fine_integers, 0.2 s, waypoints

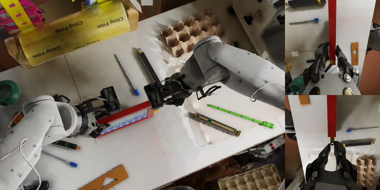R 433 -166 133, 1 50 -86, 100 -1 0, 11. L 435 27 151, 0 -50 -86, -100 1 -1, 19. Camera 200 2 1063, 28 -12 -95, -39 -92 0
43308,-16566,13271,-19376,-19138,-5250,1094,43521,2689,15059,19127,-19394,5206,1938

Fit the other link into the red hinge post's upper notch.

43287,-16304,13271,-19369,-19133,-5257,0,43522,2689,15060,19134,-19389,5212,308
